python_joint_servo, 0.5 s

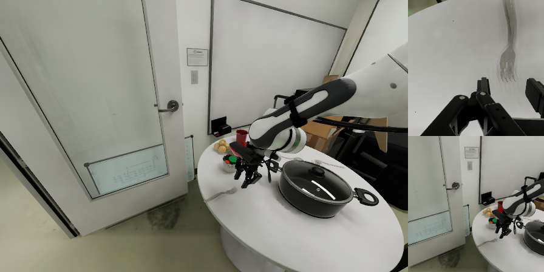R joints 35 75 -23 -73 66 142 80, 678 264 66, 6 34 -94, 97 -23 -2, 49. Camera 410 657 537, 72 -51 -47, -57 -82 1
arm.servo_j([0.615, 1.311, -0.394, -1.275, 1.150, 2.481, 1.403])
arm.gripper.move(0.049)

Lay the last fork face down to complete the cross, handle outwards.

arm.servo_j([0.591, 1.474, -0.401, -1.067, 1.140, 2.481, 1.487])
arm.gripper.move(0.050)
